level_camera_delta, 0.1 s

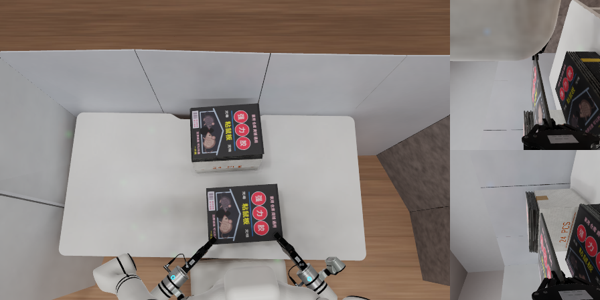R 170 1161 11, -64 1 77, 0 100 -1, 7. L -41 1161 -3, 70 1 71, 0 100 -1, 7. Camera 1372, 0 97 26, 100 0 0

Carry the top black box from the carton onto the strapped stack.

R514552478498499499493 L514552475498499499493
